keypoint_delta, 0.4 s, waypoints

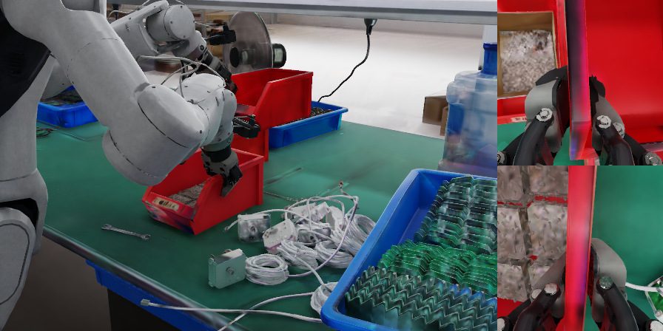R -46 451 1126, 14 88 45, 81 15 -56, 6. L -47 291 1397, 55 72 42, 72 -16 -67, 8. Camera 525, 0 33 94, 100 0 0

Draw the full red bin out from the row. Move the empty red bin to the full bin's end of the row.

R493494494505499501495497508 L519497485494501506506499496
